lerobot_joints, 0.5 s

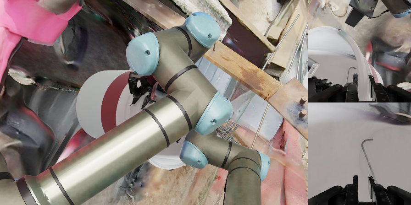R joints 100 -61 107 -134 -56 19, 515 166 134, -13 56 -82, 20 82 53, 21. L joints 67 -80 83 -67 -83 -45, 466 193 380, -37 30 -88, -26 87 41, 21. Camera 189 -23 1242, 32 19 -93, 52 -85 0
{"right_j1.pos": 99.6, "right_j2.pos": -60.8, "right_j3.pos": 106.6, "right_j4.pos": -134.1, "right_j5.pos": -55.7, "right_j6.pos": 18.9, "right_grip.pos": 23, "left_j1.pos": 66.7, "left_j2.pos": -79.7, "left_j3.pos": 83.2, "left_j4.pos": -66.8, "left_j5.pos": -82.6, "left_j6.pos": -44.8, "left_grip.pos": 24}

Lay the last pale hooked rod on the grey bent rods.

{"right_j1.pos": 102.5, "right_j2.pos": -57.1, "right_j3.pos": 103.3, "right_j4.pos": -133.0, "right_j5.pos": -56.6, "right_j6.pos": 12.4, "right_grip.pos": 23, "left_j1.pos": 66.7, "left_j2.pos": -79.7, "left_j3.pos": 83.2, "left_j4.pos": -66.8, "left_j5.pos": -82.6, "left_j6.pos": -44.8, "left_grip.pos": 0}
